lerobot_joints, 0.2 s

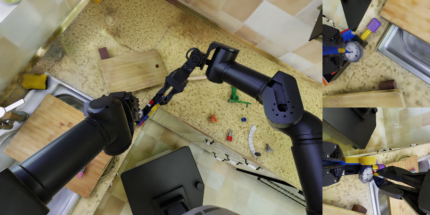R joints -86 -21 129 -43 -64 -34 71, 484 -63 86, -32 64 -70, 88 48 3, 6. L joints -110 21 -129 -92 -124 -28 40, 469 41 94, -3 -21 -98, 96 -29 3, 11. Camera 363 79 799, 13 -20 -97, -36 -92 14
{"right_j1.pos": -85.8, "right_j2.pos": -21.4, "right_j3.pos": 128.7, "right_j4.pos": -43.1, "right_j5.pos": -64.1, "right_j6.pos": -33.5, "right_j7.pos": 71.2, "right_grip.pos": 7, "left_j1.pos": -110.4, "left_j2.pos": 20.6, "left_j3.pos": -129.3, "left_j4.pos": -91.7, "left_j5.pos": -124.2, "left_j6.pos": -28.4, "left_j7.pos": 39.7, "left_grip.pos": 12}

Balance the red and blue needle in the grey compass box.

{"right_j1.pos": -85.8, "right_j2.pos": -21.5, "right_j3.pos": 128.8, "right_j4.pos": -43.4, "right_j5.pos": -63.7, "right_j6.pos": -33.4, "right_j7.pos": 71.0, "right_grip.pos": 0, "left_j1.pos": -110.3, "left_j2.pos": 20.6, "left_j3.pos": -129.3, "left_j4.pos": -91.7, "left_j5.pos": -124.3, "left_j6.pos": -28.3, "left_j7.pos": 39.7, "left_grip.pos": 0}
